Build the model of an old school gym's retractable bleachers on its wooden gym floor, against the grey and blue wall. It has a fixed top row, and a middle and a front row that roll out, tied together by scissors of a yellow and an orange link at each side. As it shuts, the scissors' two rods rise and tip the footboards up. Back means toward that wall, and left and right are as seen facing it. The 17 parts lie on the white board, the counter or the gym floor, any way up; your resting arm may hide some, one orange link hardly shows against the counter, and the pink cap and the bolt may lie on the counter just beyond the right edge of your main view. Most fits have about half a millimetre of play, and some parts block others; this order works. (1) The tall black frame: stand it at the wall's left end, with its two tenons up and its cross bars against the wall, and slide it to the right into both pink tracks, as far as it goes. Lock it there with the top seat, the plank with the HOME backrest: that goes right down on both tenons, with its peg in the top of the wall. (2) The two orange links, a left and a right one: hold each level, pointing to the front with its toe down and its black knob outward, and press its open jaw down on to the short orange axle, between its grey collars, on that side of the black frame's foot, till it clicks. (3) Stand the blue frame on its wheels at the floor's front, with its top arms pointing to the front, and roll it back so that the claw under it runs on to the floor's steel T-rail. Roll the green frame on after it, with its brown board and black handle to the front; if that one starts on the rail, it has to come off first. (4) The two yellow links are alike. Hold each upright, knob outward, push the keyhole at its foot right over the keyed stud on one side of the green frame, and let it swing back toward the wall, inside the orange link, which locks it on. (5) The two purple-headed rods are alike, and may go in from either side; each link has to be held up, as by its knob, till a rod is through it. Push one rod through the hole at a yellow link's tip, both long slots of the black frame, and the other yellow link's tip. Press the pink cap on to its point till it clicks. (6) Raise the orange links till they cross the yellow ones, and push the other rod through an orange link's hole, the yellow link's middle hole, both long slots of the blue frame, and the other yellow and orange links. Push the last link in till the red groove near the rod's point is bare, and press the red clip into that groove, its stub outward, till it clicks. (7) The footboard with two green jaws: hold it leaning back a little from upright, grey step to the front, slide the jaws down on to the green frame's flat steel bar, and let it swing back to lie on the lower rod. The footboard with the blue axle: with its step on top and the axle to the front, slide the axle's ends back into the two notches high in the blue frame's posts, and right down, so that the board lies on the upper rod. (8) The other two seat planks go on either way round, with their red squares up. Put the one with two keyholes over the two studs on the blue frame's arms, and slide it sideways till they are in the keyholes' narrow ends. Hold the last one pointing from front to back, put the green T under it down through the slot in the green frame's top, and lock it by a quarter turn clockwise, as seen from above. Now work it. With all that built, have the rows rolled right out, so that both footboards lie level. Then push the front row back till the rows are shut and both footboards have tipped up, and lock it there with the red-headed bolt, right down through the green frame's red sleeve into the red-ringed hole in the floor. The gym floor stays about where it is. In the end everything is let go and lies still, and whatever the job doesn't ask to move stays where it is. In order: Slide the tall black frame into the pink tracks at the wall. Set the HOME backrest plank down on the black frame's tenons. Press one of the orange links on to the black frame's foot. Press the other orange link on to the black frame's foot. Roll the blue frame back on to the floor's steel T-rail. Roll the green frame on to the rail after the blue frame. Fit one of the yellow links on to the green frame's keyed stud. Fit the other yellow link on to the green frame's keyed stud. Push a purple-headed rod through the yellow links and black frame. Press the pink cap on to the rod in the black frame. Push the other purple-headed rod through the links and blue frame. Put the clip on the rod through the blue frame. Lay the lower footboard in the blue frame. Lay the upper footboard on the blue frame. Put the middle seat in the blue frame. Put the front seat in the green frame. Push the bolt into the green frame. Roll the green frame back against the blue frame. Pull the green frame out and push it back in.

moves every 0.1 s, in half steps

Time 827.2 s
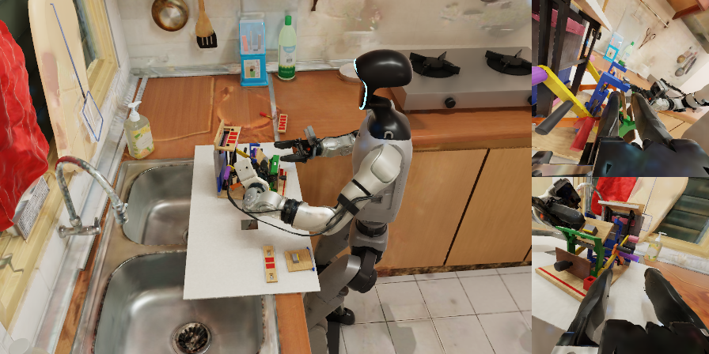C539 R511711541405493470472483594043e600707563 L497697510507501600586450495014e536694449

hold
L499500482
L498502469502500501500
L496504462
L498506476
L497506480
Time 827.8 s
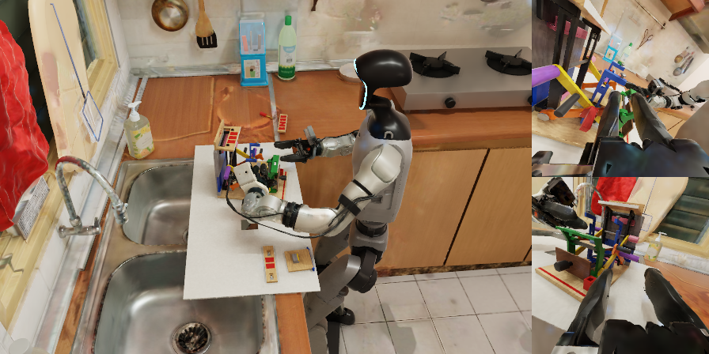C539 R511711541405493470472483594043e600707563 L497697505507499600587451493014e537693447

L497506480
L495506476
L497508478
L498508479
L497508480
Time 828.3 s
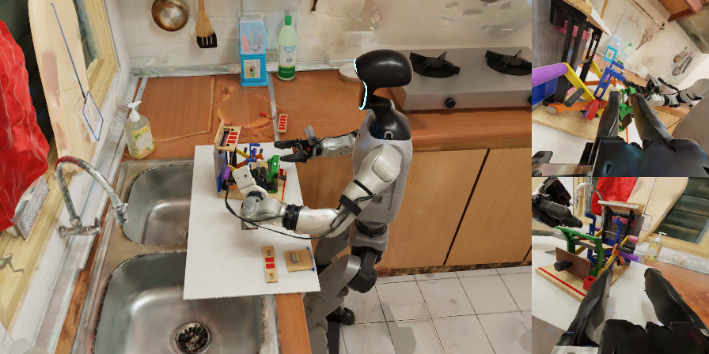C539 R511711541405493470472483594043e600707563 L497697501507499600587451493014e537692445

L497508480
L498508486
L499506492
L498506496
L498506496
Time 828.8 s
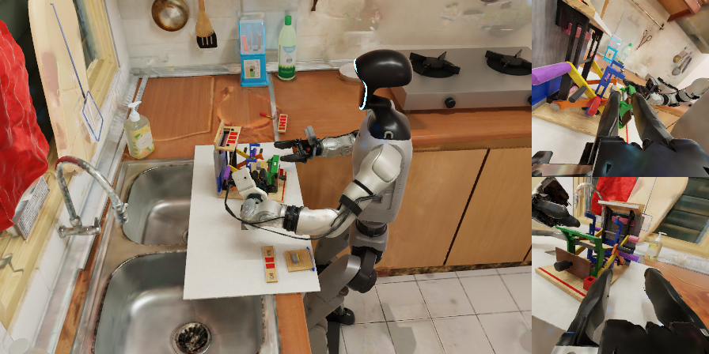C539 R511711541405493470472483594043e600707563 L497697500507499600587451493014e537692445

L498508496
L500506497
L500504497e499492494
hold
hold
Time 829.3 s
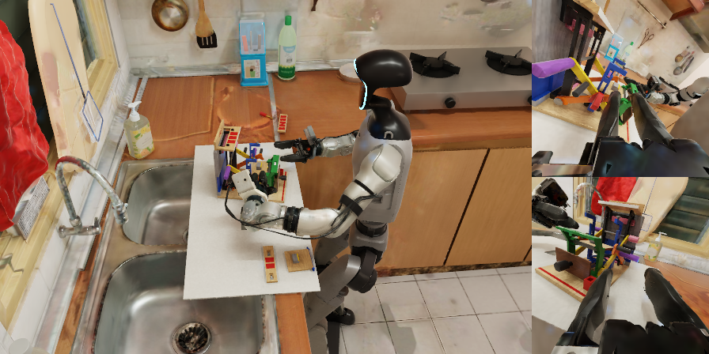C539 R511711541405493470472483594043e600707563 L496698499506501600586450495014e537691444

L499498504
hold
L502498494492500517527
L506500485486498529527
L510506477479498539515
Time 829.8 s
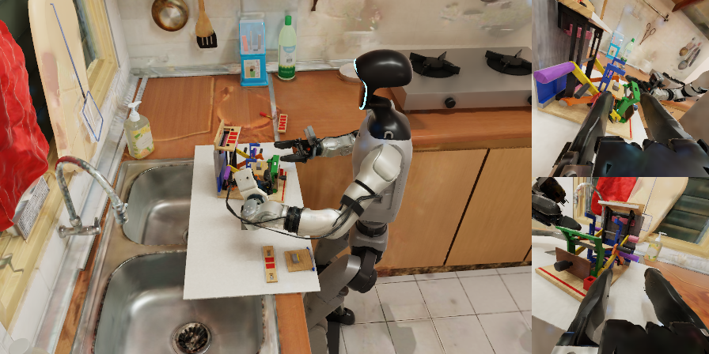C539 R511711541405493470472483594043e600707563 L497698498506504600590456496039e538691442

L509508474477496540500
L506506472476496542500
L504508471476496542500
L504508471476496542500
L503508470476496542500
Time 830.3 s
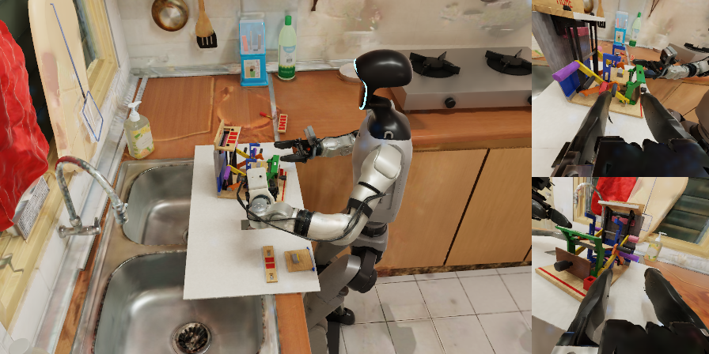C539 R511711541405493470472483594043e600707563 L498700491499524597599487505040e544689435

L504508468476496542500
L504508468476496542500
L505508466475498541500
L504506468473500542500
L505508466473500540500
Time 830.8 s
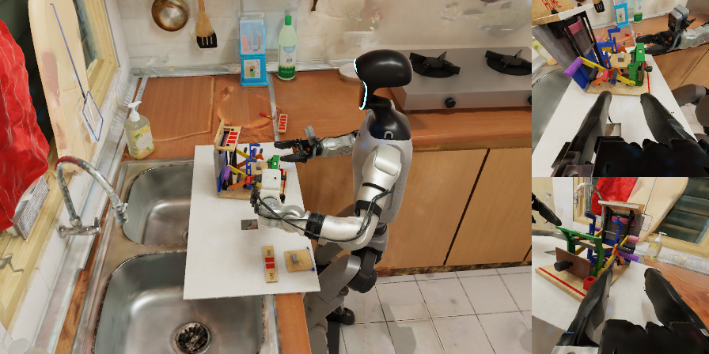C539 R511711541405493470472483594043e600707563 L500702484488540591598517505040e550686429

L505510466471502538500
L507508468471502538500
L507508468470504540500
L509508467470506537500e528468479
L509506467468506536500e527466480
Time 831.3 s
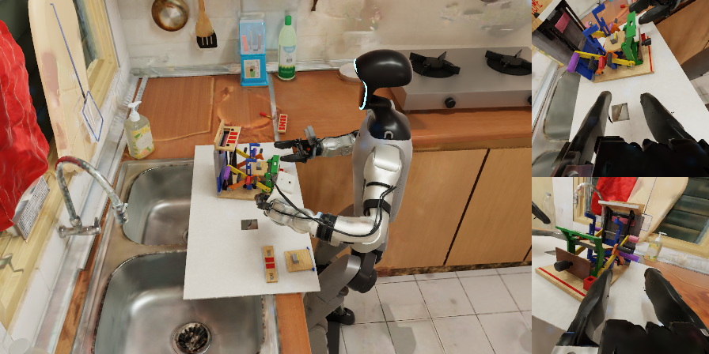C539 R511711541405493470472483594043e600707563 L502704477478554581590543496040e556682425

L511508468467508535500
L512510471468510533500
L510506470467510535500
L511508468466512532500
L513506470466512532500
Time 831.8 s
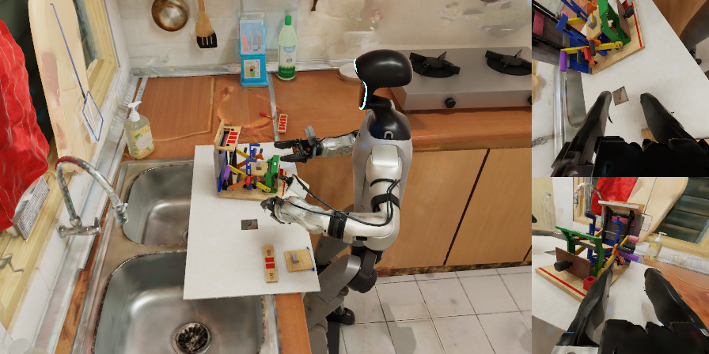C539 R511711541405493470472483594043e600707563 L505707470469566568577560477040e561675422

L512506471465514531500
L513508470463514530500
L512506471463516530500
L513508470462516527500
L513506470462516527500
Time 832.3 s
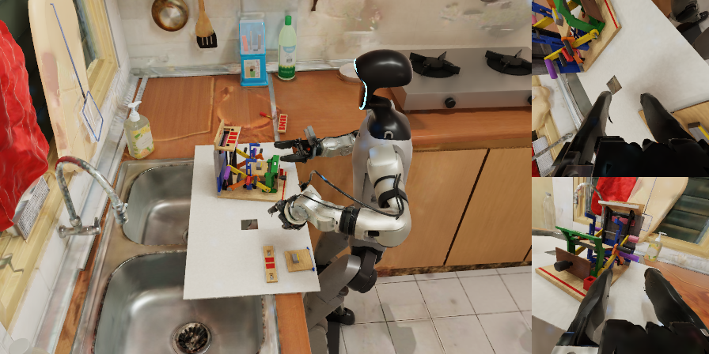C539 R511711541405493470472483594043e600707563 L509709464463576553561564452040e567671421

L514508468461516526500
L514508468462518524500
L512508467460518523500
L513510465460518520500
L516510465458518519500
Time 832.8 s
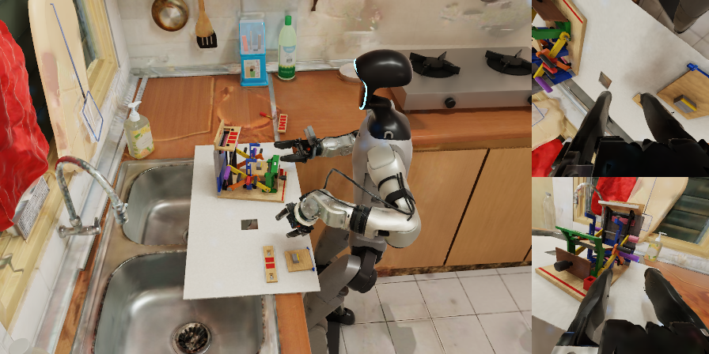C539 R511711541405493470472483594043e600707563 L513711459456581538542556428040e572671420

L519512462458518516500
L521512461456518515500
L520512460456516515500
L521512458456516515500
L522512457456516512500
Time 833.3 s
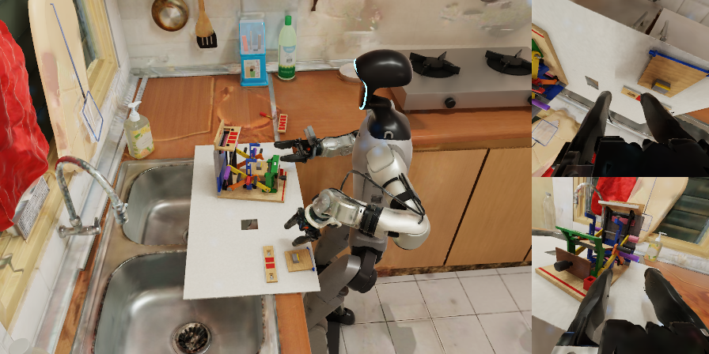C539 R511711541405493470471483594043e600707563 L517713453451584522526538411040e578673420

L524510458457516511500
L521508461462514507500
L518508466469510505500
L514508471473506502500
L515508474477504500500
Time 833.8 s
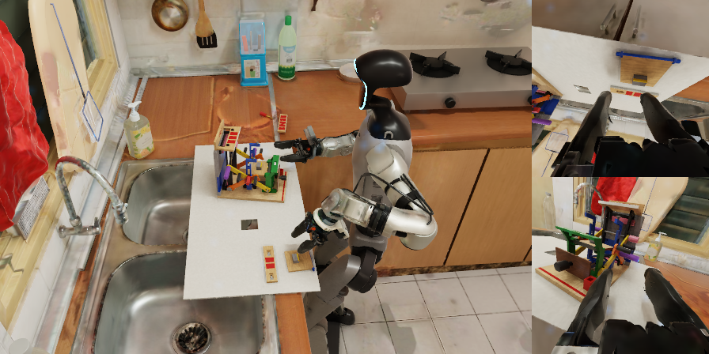C539 R511711541405493470471483594043e600707563 L521714447446584506514516402040e582674421

L515508476480504500500
L515506476480502500500
L515506476482502501500
L514506478484502501500
L510506483490500497500
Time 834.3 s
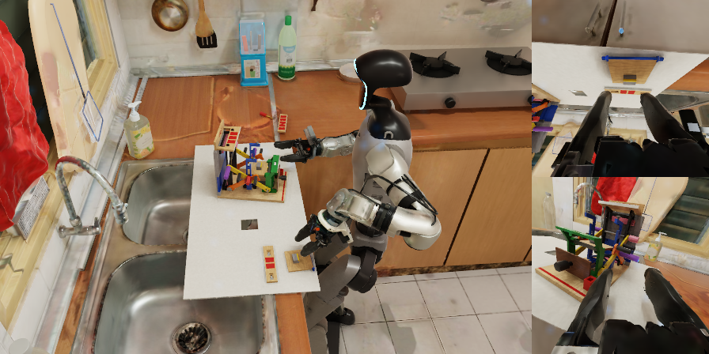C539 R511711541405493470471483594043e600707563 L522714444443582498510505401040e585675422

L508506489492498497500
L507508490e502506501
L507508490e503508502
L509510492
L510510490499498494500
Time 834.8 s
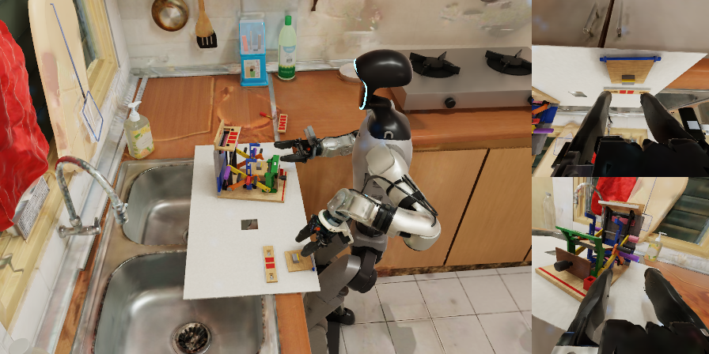C539 R511711541405493470471483594043e600707563 L523714444443582497509503400040e585676422

L505506494
L502502497
hold
hold
L492512497
L488522496498498499500
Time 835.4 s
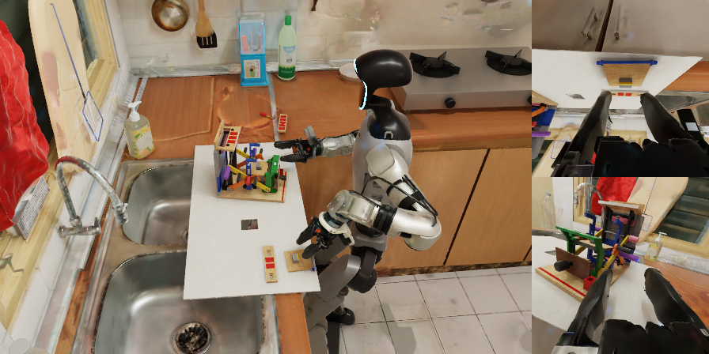C539 R511711541405493470471483594043e600707563 L523715443445583496510503401040e585676422

L488528496
L494520498
L494516498
L491514498
L490516500
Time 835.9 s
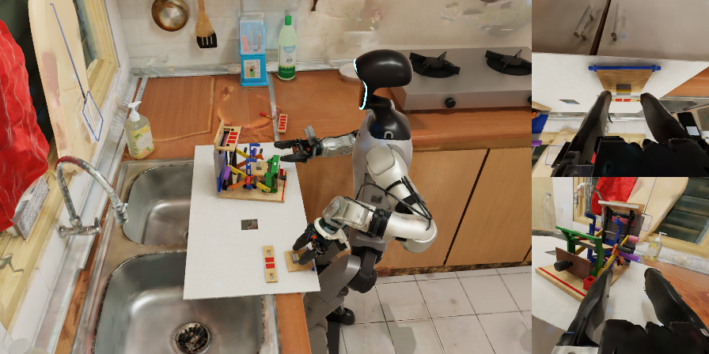C539 R511711541405493470471483594043e600707563 L521720442446584495512502401040e583678422

L490516500
L490514500
L492514501
L494508501e496514502
L496504502
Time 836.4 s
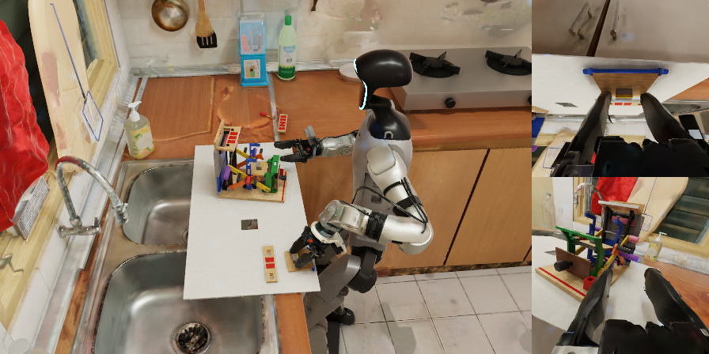C539 R511711541405493470471483594043e600707563 L519722442446584496512502401040e581680422

hold
hold
L500498503500500500460
L500498503500500500460
L500498503502500501475
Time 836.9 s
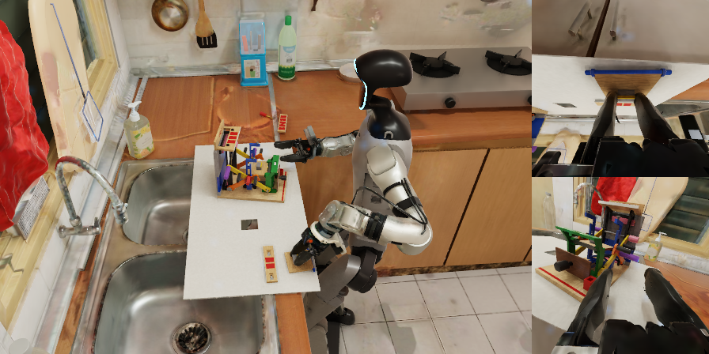C539 R511711541405493470471483594043e600707563 L519722441446584495512502401021e581680422

L500500503502502501479
L500500503502502501479
L499500502500500500479
hold
hold
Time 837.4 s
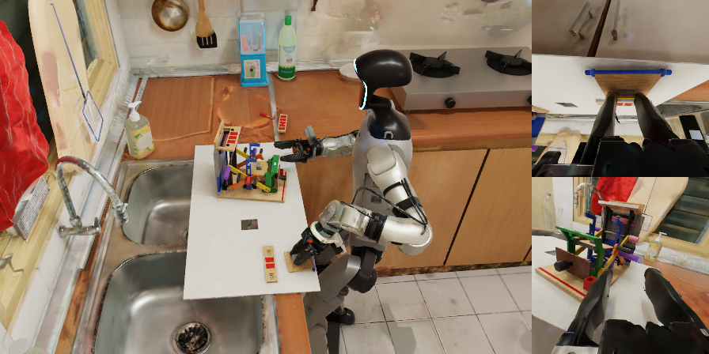C539 R511711541405493470471483594043e600707563 L519722442445584496512502401021e581680422

hold
hold
L500470500
L502440501
L470420527511504508490
L438418556527508518490
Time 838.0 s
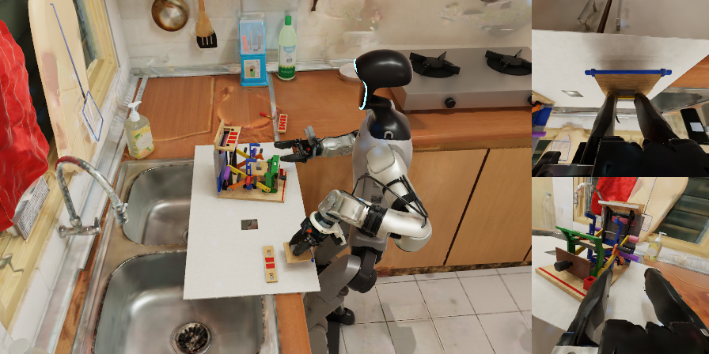C539 R511711541405493470471483594043e600707563 L516713445443582499509505401021e578675421

L433436567531508515490
L448456563530508507490
L457468561526510502490
L471480538517506500490
L476484542513508500490
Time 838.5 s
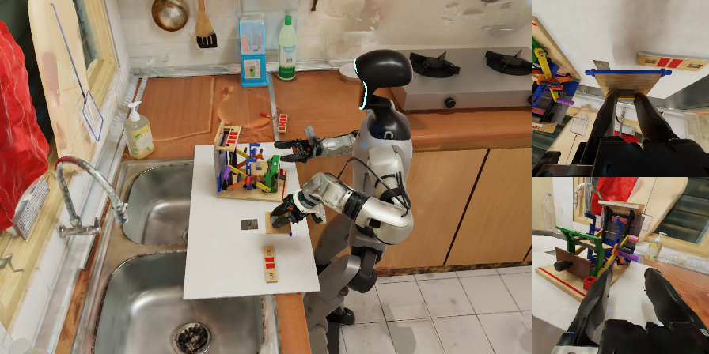C539 R511711541405493470471483594043e600707563 L506703458439577518499522402021e567667421

L474484555511512498490
L466478569513518500490
L478490543510508497490
L484498535508504493490e461516509
L487502548506508492490e441568506
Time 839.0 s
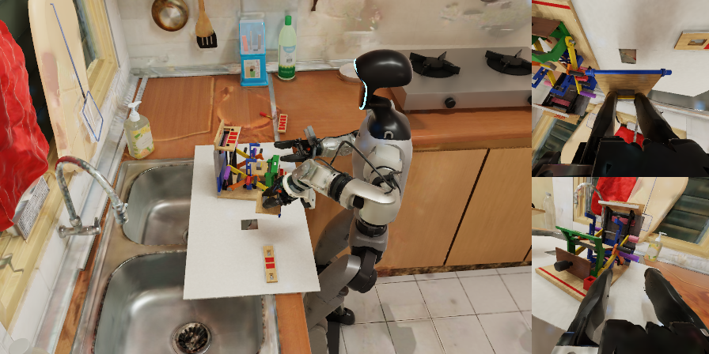C539 R511711541405493470471483594043e600707563 L500697470439574529488528405021e559658424

L479486564500516497490
L490502530493506492490
L489490532492504497490
L486476542494504501490
L483460567496510505490
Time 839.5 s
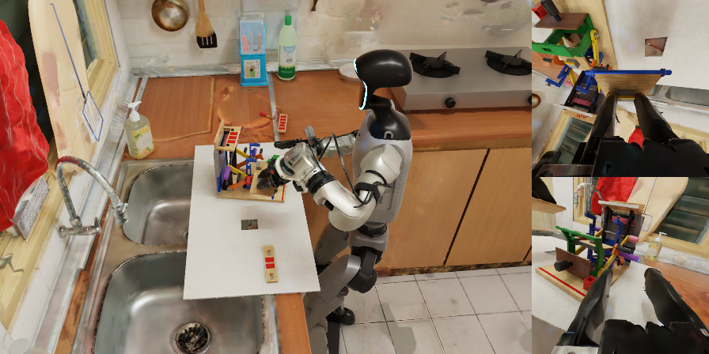C539 R511711541405493470471483594043e600707563 L497693483442574535478527406021e544668429

L486476539
L489478542
L490474550493498500490
L491462573
L491474543494498501490
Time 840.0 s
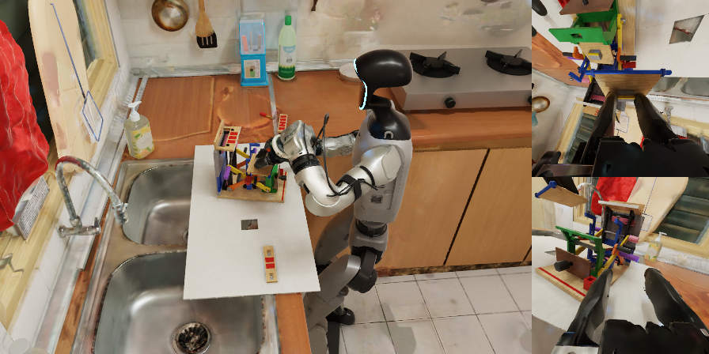C539 R511711541405493470471483594044e600707563 L496687496443574535473524407021e532668440

L491484546491494498490e470464547
L491486558486490499490e467456565
L495488576484490498490
L494498548488488496490
L489500539485484504490
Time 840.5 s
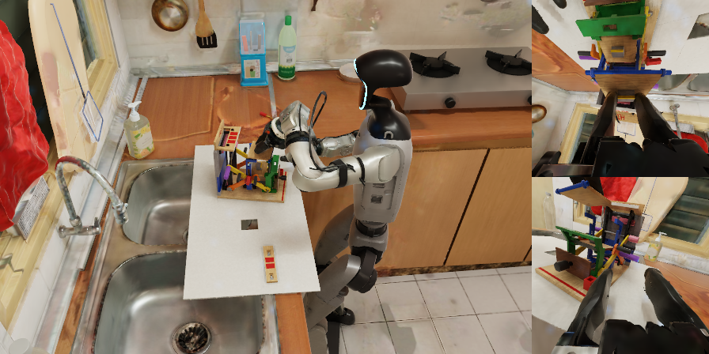C539 R511711541405493470471483594044e600707563 L495685510443578525477514404021e525661455

L484502538483482510490e491464563
L485498546482484514490e496458569
L482500524486484512490
L485510514494490505490
L481508506500494507490
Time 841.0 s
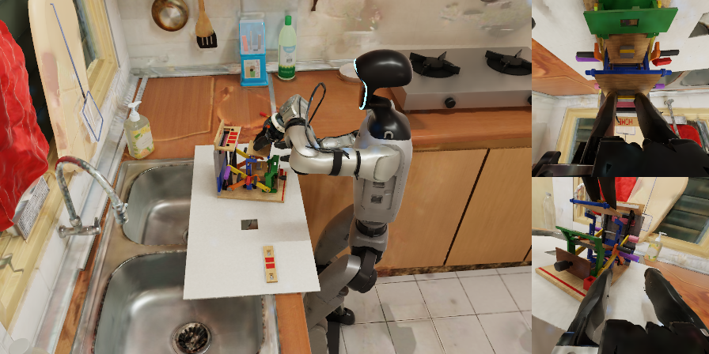C539 R511711541405493470471483594044e600707563 L494688517439578512484503401021e524657465

L481504506502498507490e505478504
L485502506502500507490e506472502
L486502502
L489508504
L488502506
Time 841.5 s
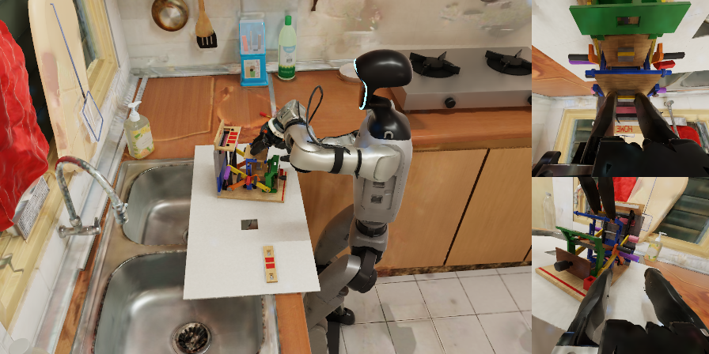C539 R511711541405493470471483594044e600707563 L492692516438578511485502401021e524655465

L488500506e505482506
L490492507e505480506
L492488507
L494488505
L494486505
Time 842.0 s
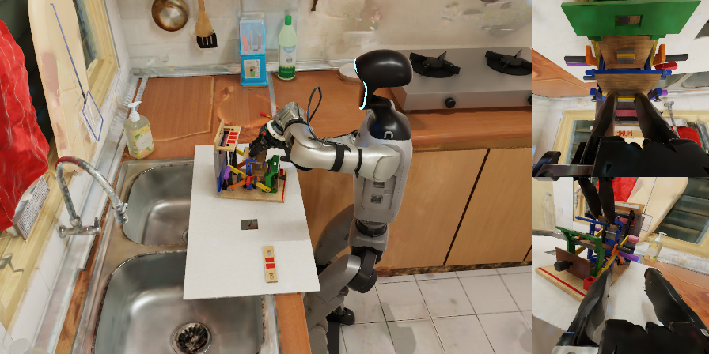C539 R511711541405493470471483594044e600707563 L491693517437577511485502401021e525654466

L495484506
L495484506
L495486506
L496492505
L498494503
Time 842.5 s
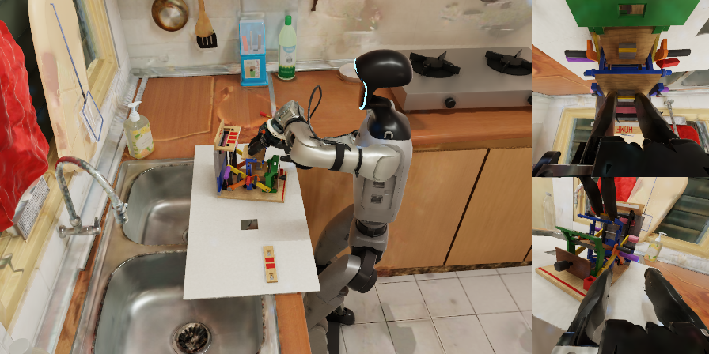C539 R511711541405493470471483594044e600707563 L490692517436576511486503401021e525653466

hold
hold
hold
hold
L496502499
L490504500
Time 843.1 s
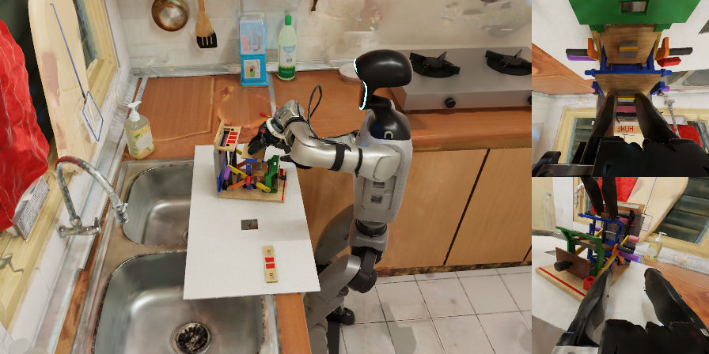C539 R511711541405493470471483594044e600707563 L490691517436576512485503401021e525653466

L490506500
L487506498
L485506496
L488506496e504488505
L488506499e502488507
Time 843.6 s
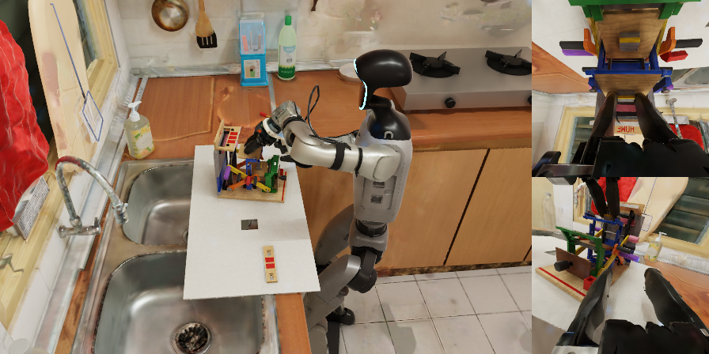C539 R511711541405493470471483594044e600707563 L487691518435575512484503401021e525652467

L487506498
L484508495
L484506498
L483504500
L486504499
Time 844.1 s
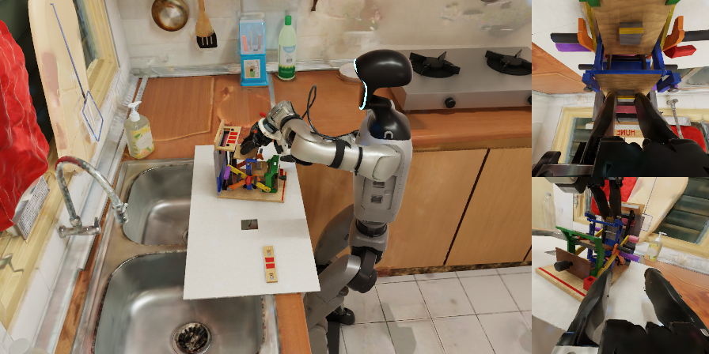C539 R511711541405493470471483594044e600707563 L485692518436576512485503401021e525652468

L487502498
L484502498
L488502499
L500500500500500500490
L500500500500500500490
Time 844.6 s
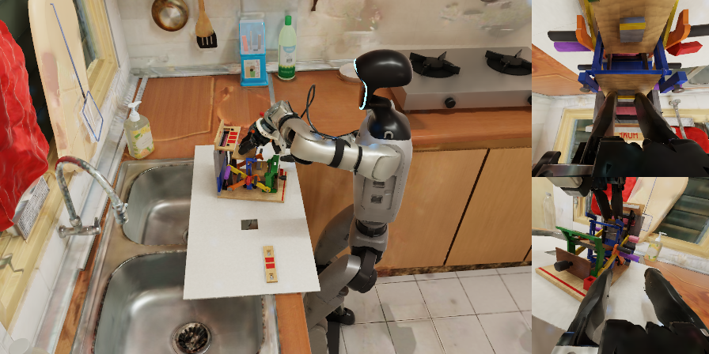C539 R511711541405493470471483594044e600707563 L483693519437577513483502401021e525652469

hold
hold
hold
L499500494500496500490
L500500490498492499490
L499500492498494499490
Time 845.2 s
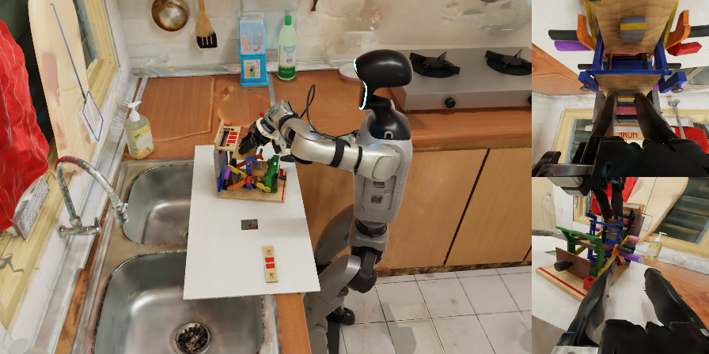C539 R511711541405493470471483594044e600707563 L484693519437577512484503401021e525652469

L499498494
L498500496
L495500496
L495500496
L497500498
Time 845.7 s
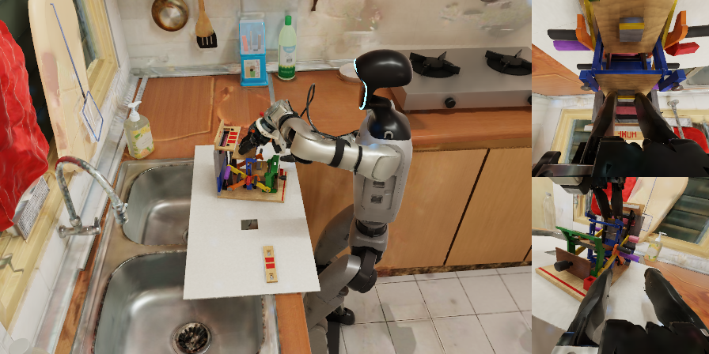C539 R511711541405493470471483594044e600707563 L484692519438577511485502401021e525651470

L498500496
L498500496
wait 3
L500500500
hold
L501500498
L503500500
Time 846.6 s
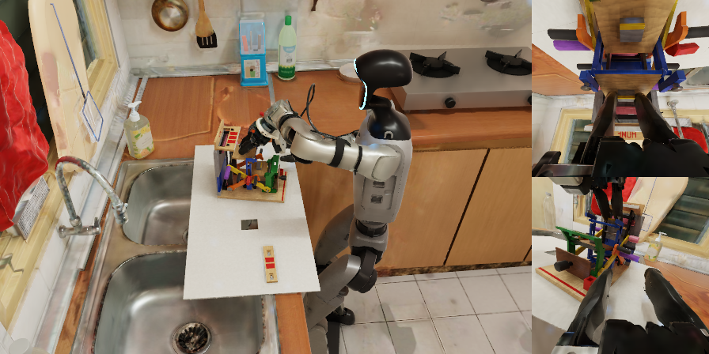C539 R511711541405493470471483594044e600707563 L484692519437577511485503401022e525651470

hold
hold
hold
L504500498
L505500496
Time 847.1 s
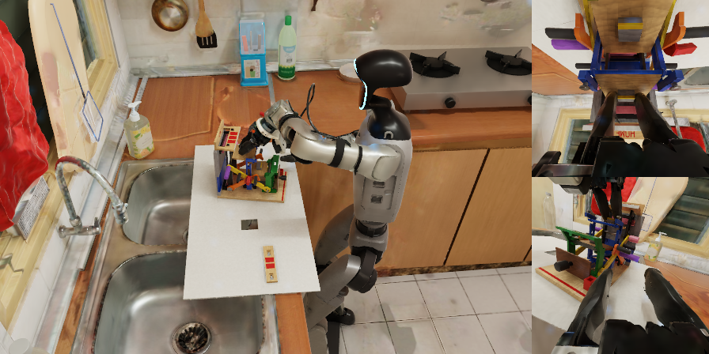C539 R511711541405493470471483594044e600707563 L484692518437577510486502401022e525651469

L506500499
L503500500
hold
hold
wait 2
L499502502
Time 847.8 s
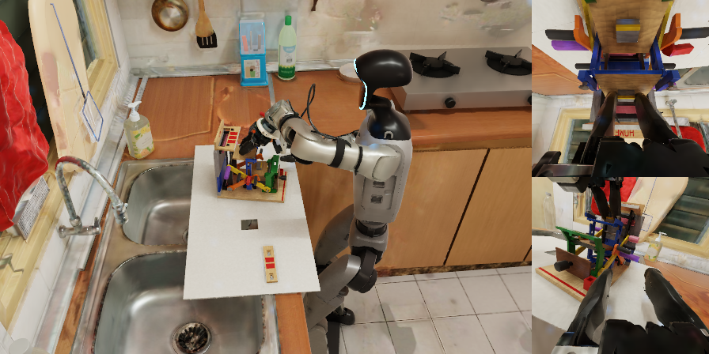C539 R511711541405493470471483594044e600707563 L484692518437577511486502401022e525651469

L496504502
L490504500
L489502502
L489502502
L489502502
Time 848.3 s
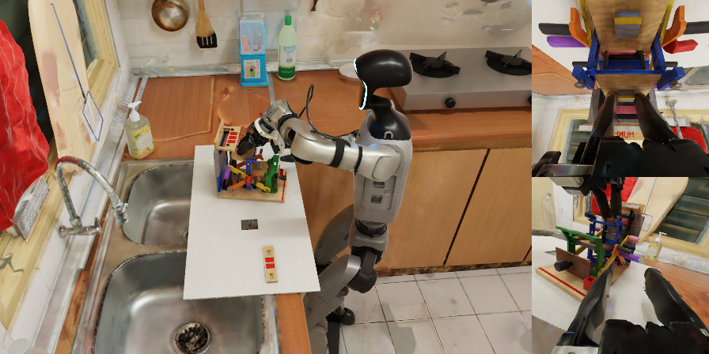C539 R511711541405493470471483594044e600707563 L482692517437577511486502401022e525652469

L489502502
L489502502
L492502501
L496502502
hold
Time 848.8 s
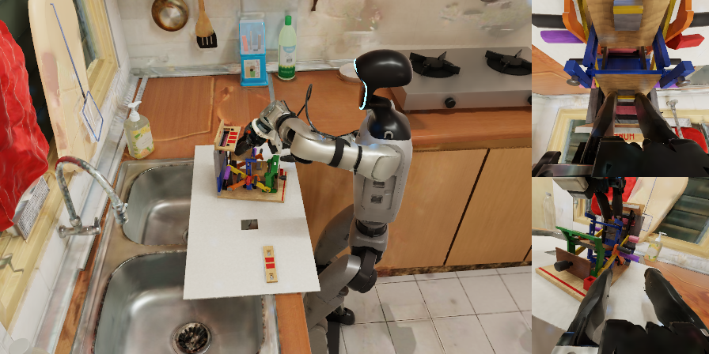C539 R511711541405493470471483594044e600707563 L481692518437577511486502401022e525652470

hold
hold
L498500503
L496500505
L496500505
L496500502
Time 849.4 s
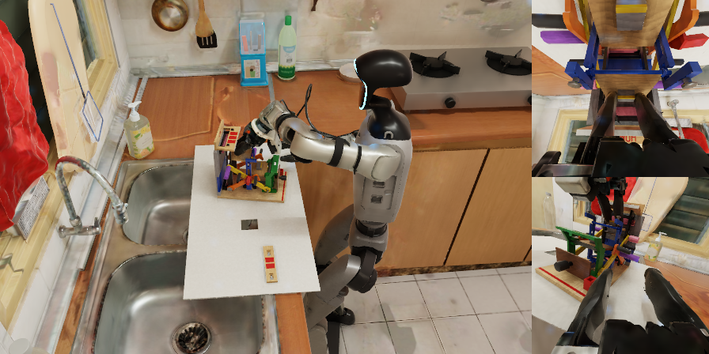C539 R511711541405493470471483594044e600707563 L480693518438577510486502401022e525652471

hold
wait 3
L500502500
L500506500
L500508500
L502510501
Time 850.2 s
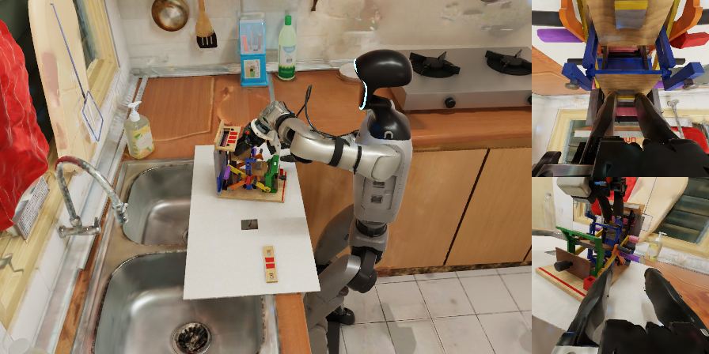C539 R511711541405493470471483594044e600707563 L480693518437577510486502401022e525652471

L502512501
L502514501
L502510501
L502506501
L500504500
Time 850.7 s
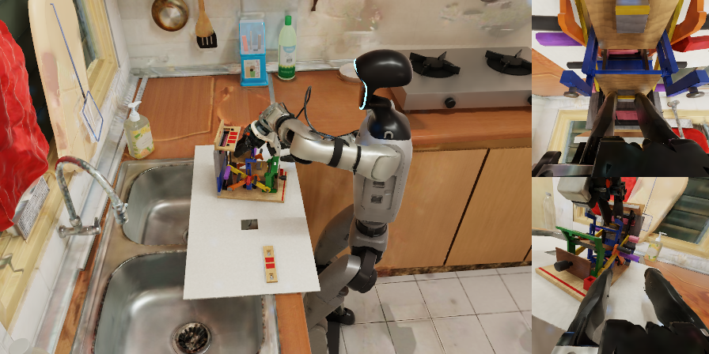C539 R511711541405493470471483594044e600707563 L480695518437577510486502401022e525653471

L501504498
L501504498
hold
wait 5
L500502500500502500514
L502502501500502500513
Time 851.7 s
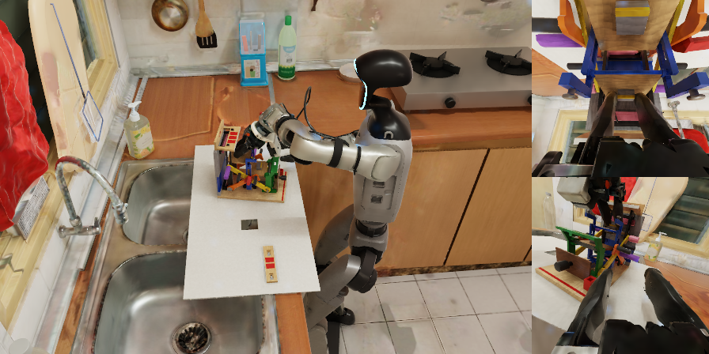C539 R511711541405493470471483594044e600707563 L480695518437577511486502401028e525653471

L500500500500500500511
L499496502
L499496502
L499496502
L499496502
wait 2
